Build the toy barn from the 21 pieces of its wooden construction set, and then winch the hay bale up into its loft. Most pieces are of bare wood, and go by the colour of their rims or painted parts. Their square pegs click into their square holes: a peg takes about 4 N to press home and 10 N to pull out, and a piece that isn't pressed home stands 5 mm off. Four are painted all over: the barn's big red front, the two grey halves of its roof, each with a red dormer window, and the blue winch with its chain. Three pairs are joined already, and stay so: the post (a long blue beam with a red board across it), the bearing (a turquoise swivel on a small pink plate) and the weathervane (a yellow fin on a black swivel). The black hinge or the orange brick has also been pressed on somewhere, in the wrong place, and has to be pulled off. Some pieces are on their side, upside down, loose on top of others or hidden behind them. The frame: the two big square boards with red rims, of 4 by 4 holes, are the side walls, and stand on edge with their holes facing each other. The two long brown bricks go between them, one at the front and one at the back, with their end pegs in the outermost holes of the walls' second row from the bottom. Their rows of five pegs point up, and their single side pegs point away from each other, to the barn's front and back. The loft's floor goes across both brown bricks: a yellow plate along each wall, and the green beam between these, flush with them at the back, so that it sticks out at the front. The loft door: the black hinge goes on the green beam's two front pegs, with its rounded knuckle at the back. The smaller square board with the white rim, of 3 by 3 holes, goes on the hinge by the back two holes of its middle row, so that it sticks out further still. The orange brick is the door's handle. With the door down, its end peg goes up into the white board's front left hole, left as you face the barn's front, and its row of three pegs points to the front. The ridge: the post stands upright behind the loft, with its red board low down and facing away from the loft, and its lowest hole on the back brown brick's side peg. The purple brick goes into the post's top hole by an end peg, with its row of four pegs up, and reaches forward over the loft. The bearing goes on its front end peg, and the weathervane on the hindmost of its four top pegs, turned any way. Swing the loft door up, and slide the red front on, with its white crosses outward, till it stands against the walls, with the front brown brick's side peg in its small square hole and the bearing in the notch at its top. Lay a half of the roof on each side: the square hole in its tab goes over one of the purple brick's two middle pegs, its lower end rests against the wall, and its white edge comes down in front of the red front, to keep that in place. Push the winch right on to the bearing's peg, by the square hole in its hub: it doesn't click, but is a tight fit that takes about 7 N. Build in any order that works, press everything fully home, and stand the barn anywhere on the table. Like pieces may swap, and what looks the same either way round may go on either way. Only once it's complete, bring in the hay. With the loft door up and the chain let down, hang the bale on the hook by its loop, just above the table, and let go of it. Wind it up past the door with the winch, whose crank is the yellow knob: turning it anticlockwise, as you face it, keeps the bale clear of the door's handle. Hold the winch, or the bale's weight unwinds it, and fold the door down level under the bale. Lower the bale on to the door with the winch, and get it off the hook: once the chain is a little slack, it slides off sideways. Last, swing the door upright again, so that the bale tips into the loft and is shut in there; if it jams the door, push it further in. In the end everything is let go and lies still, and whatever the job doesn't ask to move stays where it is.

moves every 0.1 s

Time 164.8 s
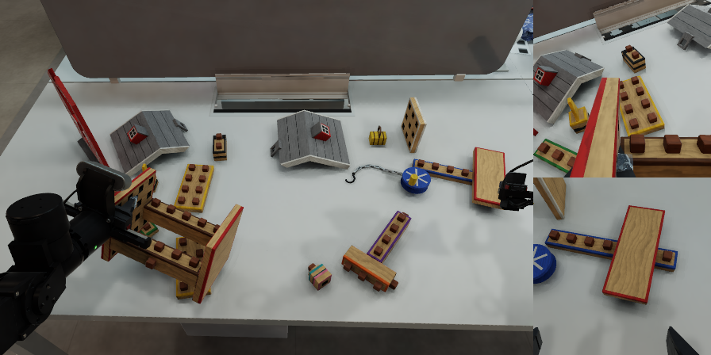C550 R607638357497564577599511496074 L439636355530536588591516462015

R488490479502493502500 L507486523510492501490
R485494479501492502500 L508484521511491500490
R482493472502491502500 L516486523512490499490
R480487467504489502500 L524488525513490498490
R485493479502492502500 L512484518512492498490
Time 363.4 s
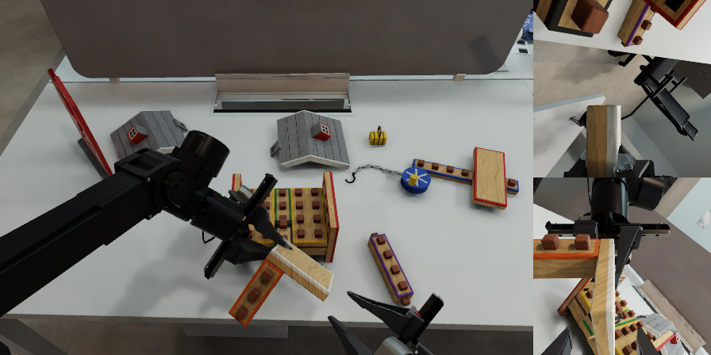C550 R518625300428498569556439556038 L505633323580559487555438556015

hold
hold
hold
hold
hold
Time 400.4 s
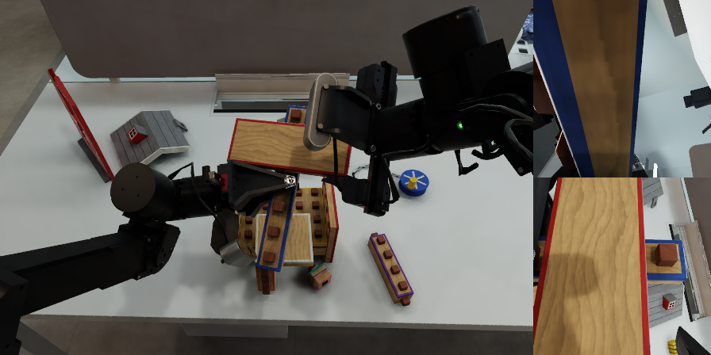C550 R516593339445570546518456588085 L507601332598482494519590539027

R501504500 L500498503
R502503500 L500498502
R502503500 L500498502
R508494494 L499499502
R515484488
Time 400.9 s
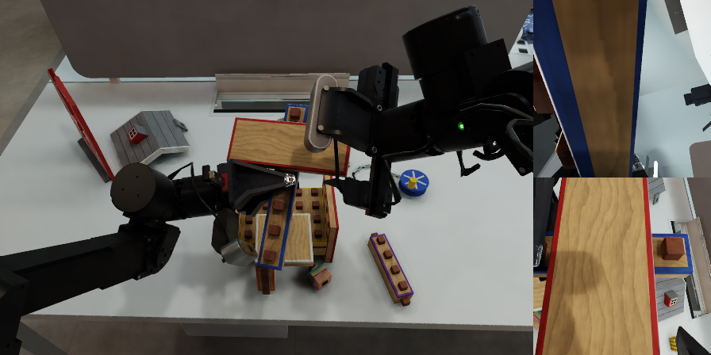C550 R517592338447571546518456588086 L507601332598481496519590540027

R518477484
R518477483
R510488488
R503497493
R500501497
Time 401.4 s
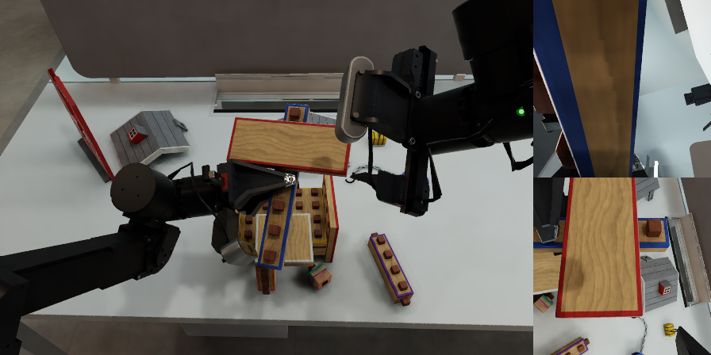C550 R523585334448571547519456588086 L507601332598481496519590540027

hold
hold
R511503500498503504500
R524506502497508507500
R533506503497512510500
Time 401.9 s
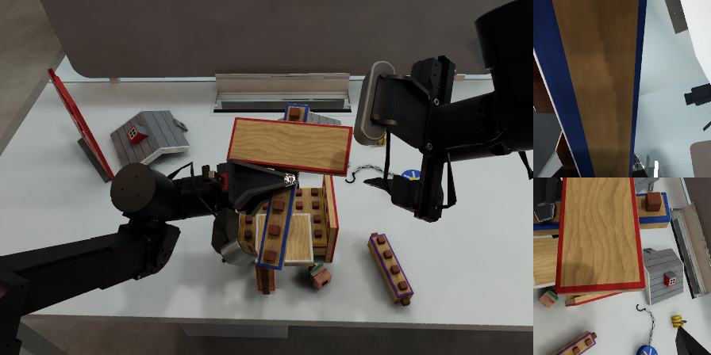C550 R529588333447570548527460588086 L507601332598481496519590540027

R533506501498512512500
R525504500499509510500
R524505498499509510500
R527509496499510511500
R525508497499509510500
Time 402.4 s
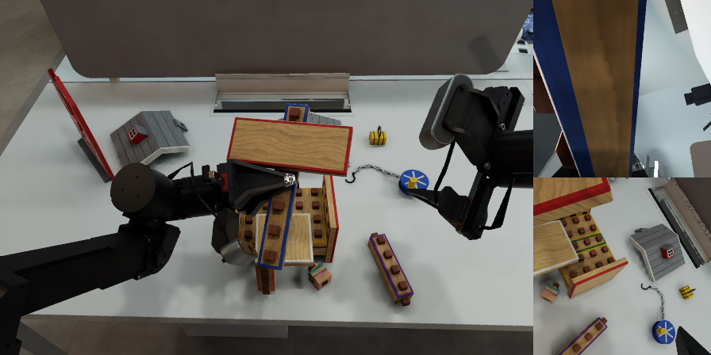C550 R545593332447564555548469582086 L507601332598481496519590540027

R523508495500509511500
R526512492500510512500
R523510492500509510500
R520512491501509510500
R522516489502510512500
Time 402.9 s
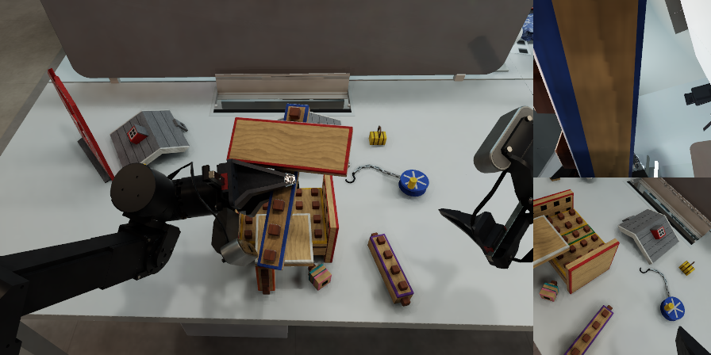C550 R557600327447556564566480573086 L507601332598481496519590540027

R520514490502509511500
R518514490502508510500
R519519487502509511500
R517518487502508510500
R515519487503508510500
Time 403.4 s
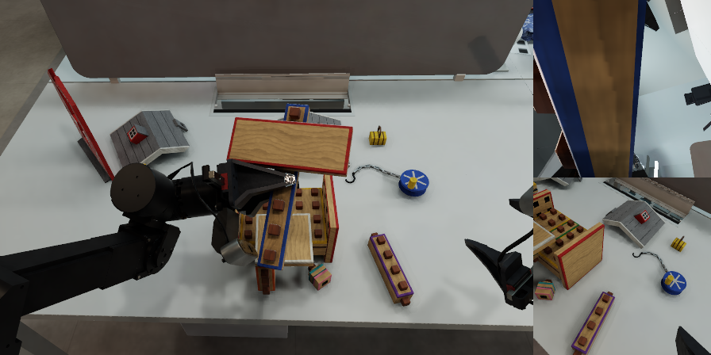C550 R567610320450546573579490560086 L507601332598481496519590540027

R513520487504508510500
R511519488503507509500
R508512492503504507500
R506509494503503505500
R504509494503503504500
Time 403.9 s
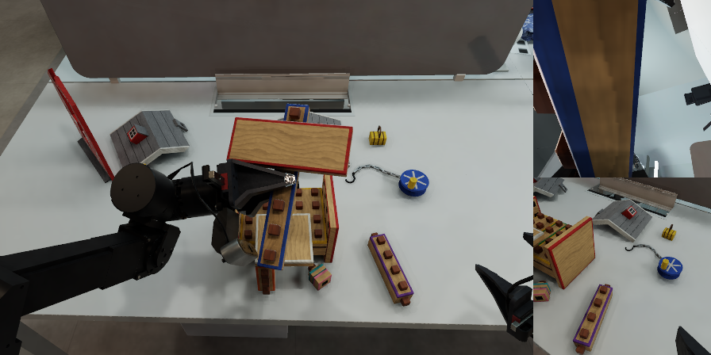C550 R572618314454538580586497551086 L507601332598481496519590540027

R503508495502503504500
R503506496501502504500
R503505497501501503500
R502505497502501502500
R501505497502501502500
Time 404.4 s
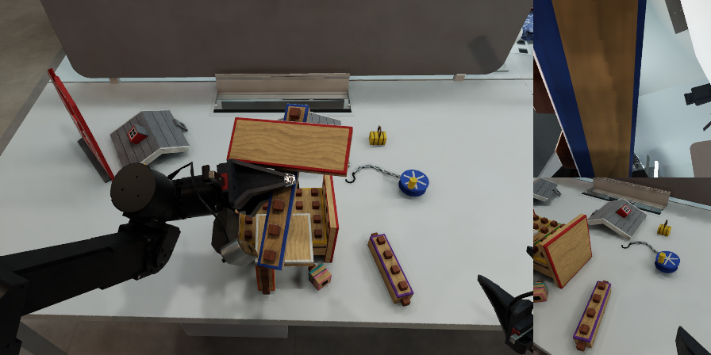C550 R574622312456535583588500547086 L507601332598481496519590540027

R502505497502501502500
R502504498
hold
hold
hold
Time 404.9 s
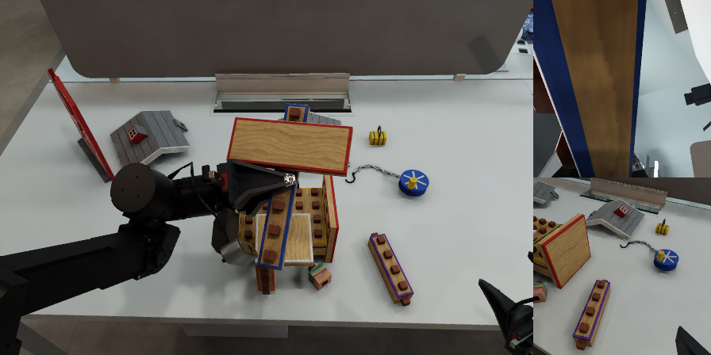C550 R574623311457533584589501546086 L507601332598481496519590540027

hold
hold
hold
R499501499500500501460 L502487503499500500490
R499501498499501501460 L503474506498500501490
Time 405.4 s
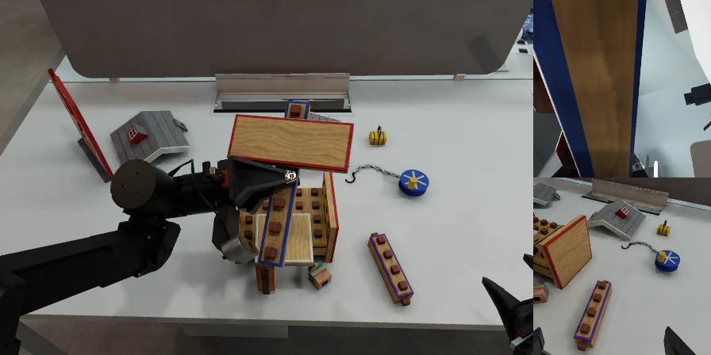C550 R574623311456533584589501546062 L507598333598481496519590539027

R500501499499501500475 L501464505496500501490
R500501499499500500494 L500461502496500501490
L500464501495500502490
R500497502497501501500 L499465499494500502490
R500493505496501501500 L497465497494500502490
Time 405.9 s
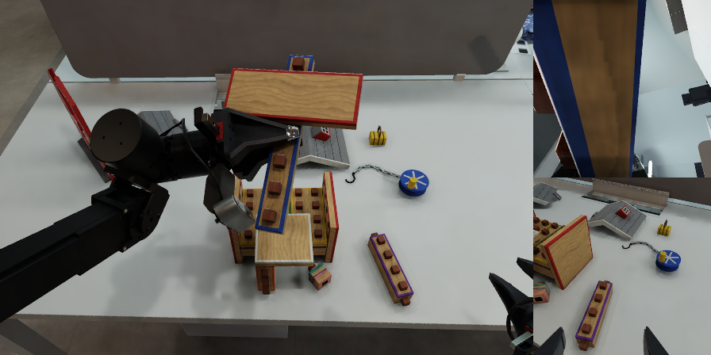C550 R574622312456533583589502546046 L508580334598483496517592535027

R502492506494502500500 L496463495495500501490
R502496504495502500500 L497476496496500501490
R502494506495502501500 L496477494495500501490
R502491509494502502500 L495472492494500502490
R502488511493503502500 L493463488495500502490
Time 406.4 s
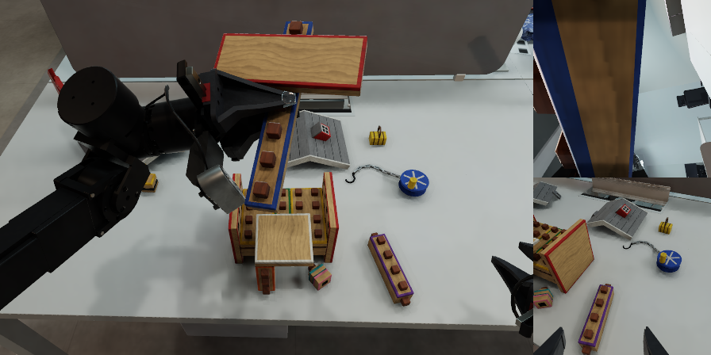C550 R574618315456538581589507545046 L506566331599484497516594530027

R502494506494503501500 L495475492
R502488512492503501500 L495478496491500502490
R501480519488504502500 L495475499485501504490
R499476525487505502500 L497483509481501505490
R498478525486506502500 L501499519478501506490
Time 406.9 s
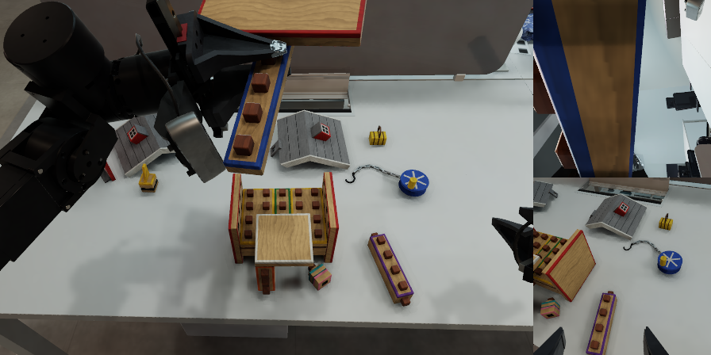C550 R573608324456548576590516542046 L504553331599487499513598516027

R500489515490505501500 L503511518483501505490
R498491516491505500500 L504515518483501505490
R494486522489505500500 L504510519482501504490
R497489517493505500500 L502508514486501503490
R496491516492506499500 L501511516485501503490
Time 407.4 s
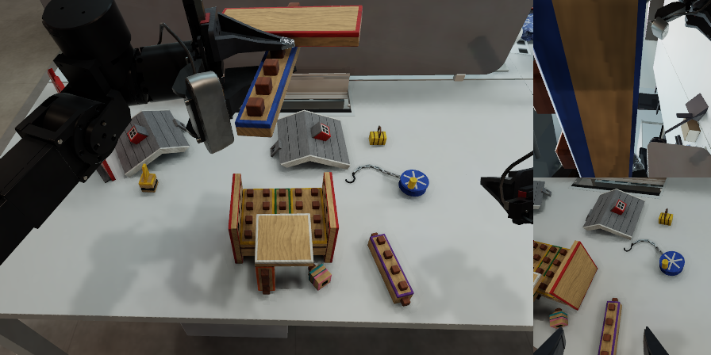C550 R570602333459557571591522535046 L506560340600494503506599490027

R491488522490506499500 L502511519482502504490
R494492516493505499500 L501508512486502503490
R493494515493506499500 L501512512485502503490
R488490521492507498500 L501512515483502503490
R491493516494505498500 L500509511487501502490
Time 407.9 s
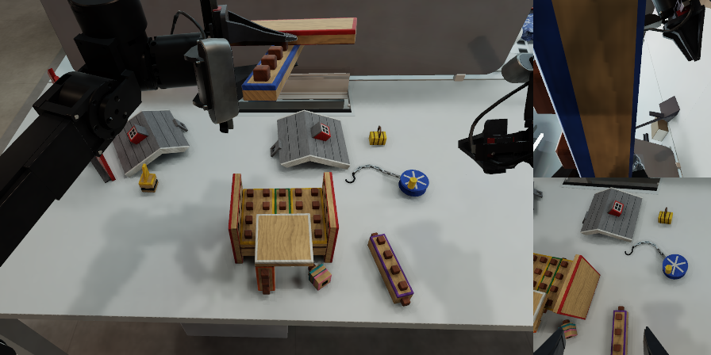C550 R564596343463565566593524528046 L507565349600500504502594467027

R490496515494506498500 L500513512484501503490
R484493519493507497500 L500512514482502503490
R488496514495505497500 L500511509486502502490
R489498512495506497500 L499514509484501502490
R482495516495508496500 L499513512482502502490
